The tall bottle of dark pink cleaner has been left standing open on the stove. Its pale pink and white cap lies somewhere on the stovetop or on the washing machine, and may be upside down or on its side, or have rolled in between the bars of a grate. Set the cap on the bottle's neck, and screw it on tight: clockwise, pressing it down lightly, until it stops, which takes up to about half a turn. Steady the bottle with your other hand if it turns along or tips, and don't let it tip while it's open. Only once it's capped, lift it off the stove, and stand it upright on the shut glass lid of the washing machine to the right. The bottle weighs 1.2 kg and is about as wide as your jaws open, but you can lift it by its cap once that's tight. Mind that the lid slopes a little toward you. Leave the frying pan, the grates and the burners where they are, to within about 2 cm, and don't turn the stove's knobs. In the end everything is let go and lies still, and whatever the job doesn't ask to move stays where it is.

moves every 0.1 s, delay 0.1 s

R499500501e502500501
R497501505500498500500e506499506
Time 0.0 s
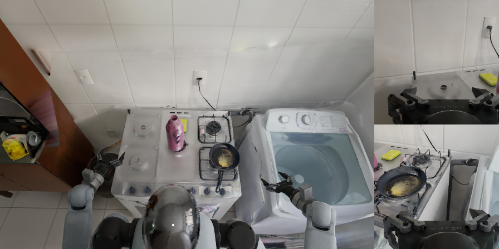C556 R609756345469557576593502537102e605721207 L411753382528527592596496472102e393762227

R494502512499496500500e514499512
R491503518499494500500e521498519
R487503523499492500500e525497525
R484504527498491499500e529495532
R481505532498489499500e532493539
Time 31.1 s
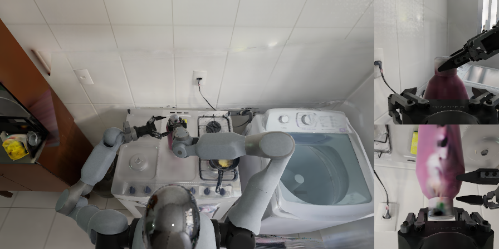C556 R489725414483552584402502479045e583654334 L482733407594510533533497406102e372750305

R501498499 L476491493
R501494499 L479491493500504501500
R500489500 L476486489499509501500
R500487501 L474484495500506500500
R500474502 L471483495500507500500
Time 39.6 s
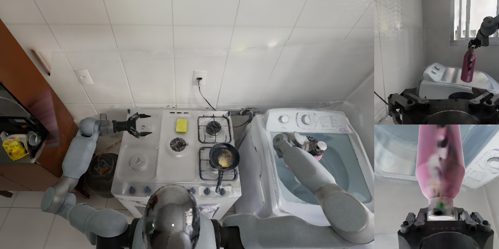C556 R666718365584550523478491597045e608640269 L461720400598510515515497401102e365738306

R499507497
R499507497
R499507498
R498506498
R498506498
R499506498
R499505498
R499505499
R499505499
R499505498
R499505498
R499505499
R498505499
R498505499
R499505499500500501540
R499505499500500501540
R499504499500500501535
R500497500500500500516
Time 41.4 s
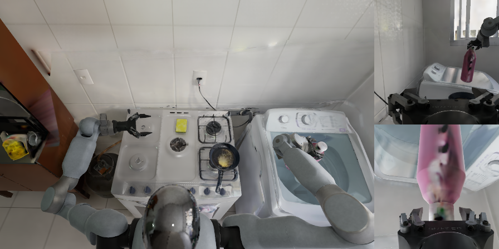C556 R666720364583551523478491597081e609641269 L461720400598510515515497401102e365738306

R501497500
R501497501
R501498501
hold
hold
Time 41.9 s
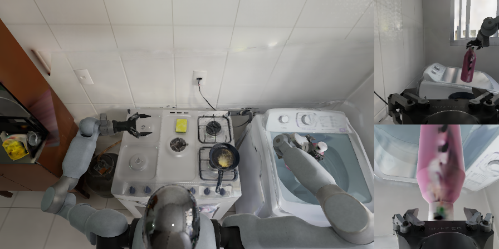C556 R666719365583551523478491597084e607640267 L461720400598510515515497401102e365738306

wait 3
R479481497501500500500e492493492
R442450485e476480475
R433443482e471478470
R463467491e484489483
R491494497
R500502499
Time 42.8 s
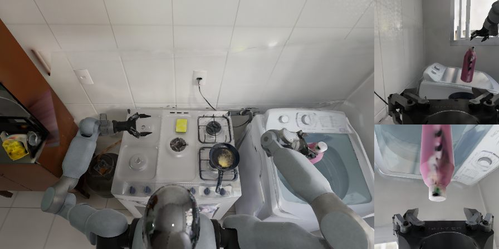C556 R647702359583551524478490597084e600634260 L461720400598510515515497401102e365738306

R500502499
R500502499
R500502499
R500502499
hold
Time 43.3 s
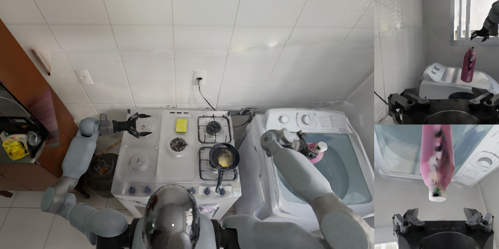C556 R647703359583551524478490597084e601634260 L461720400598510515515497401102e365738306

hold
hold
hold
hold
hold
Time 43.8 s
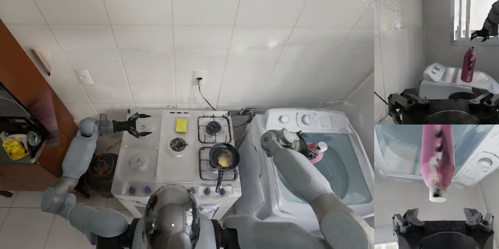C556 R647703359583551524478490597084e601635260 L461720400598510515515497401102e365738306

hold
hold
hold
hold
hold
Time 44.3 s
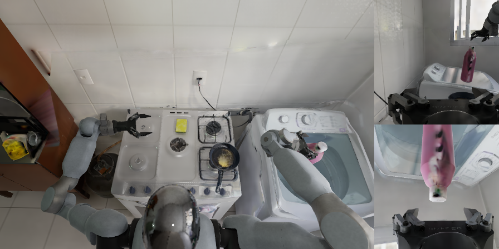C556 R647703359583551524478490597084e601635260 L461720400598510515515497401102e365738306

done
